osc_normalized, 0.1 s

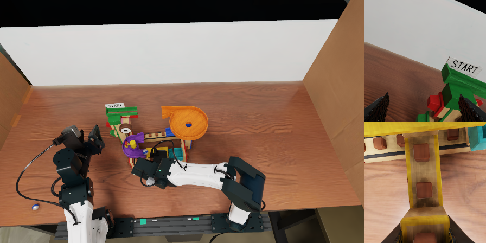R 185 52 94, 42 13 -90, 8 -99 -11, 31. L 282 288 284, 99 3 -12, 7 -94 34, 64. Camera -150 -30 964, 56 -2 -83, -4 -100 0

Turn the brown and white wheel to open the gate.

[-0.001, 0.000, -0.002, 0.000, 0.003, 0.003, 1.00, 0.000, 0.000, 0.000, 0.000, 0.000, 0.000, -0.26]
